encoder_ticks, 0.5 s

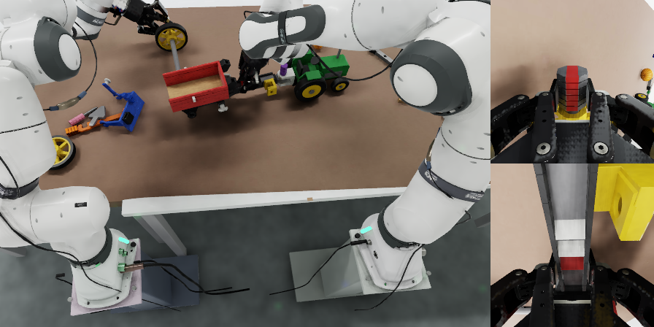R joints 36 13 -1 -120 28 139 95, 459 -14 68, -7 33 -94, -98 -20 0, 33. L joints -1 43 -11 -80 -46 120 14, 742 233 57, 6 -73 -68, 14 -67 73, 33. Camera -235 17 914, 44 -3 -90, -6 -100 0
2454,2201,2038,688,2364,3628,3127,33,2038,2542,1923,1143,1520,3415,2204,33

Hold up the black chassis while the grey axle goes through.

2454,2201,2038,688,2364,3628,3128,0,2036,2532,1923,1132,1517,3422,2207,0
